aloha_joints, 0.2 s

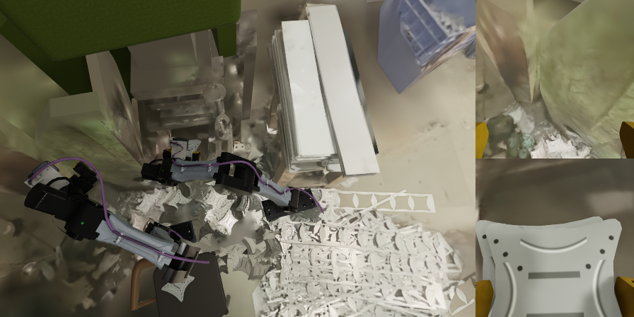R joints 65 130 101 -55 50 85, 302 107 764, 72 -27 -64, -36 -93 -1, 84. L joints 50 51 66 -46 16 10, 211 433 1016, 73 45 -50, 52 -85 -1, 93. Camera -92 -11 1748, 30 -8 -95, -26 -97 0
[0.877, 0.895, 1.149, -0.805, 0.275, 0.176, 1.00, 1.143, 2.277, 1.759, -0.966, 0.869, 1.478, 0.90]

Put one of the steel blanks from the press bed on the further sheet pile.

[0.877, 0.895, 1.149, -0.805, 0.275, 0.176, 1.00, 1.142, 2.259, 1.755, -0.968, 0.862, 1.478, 0.78]
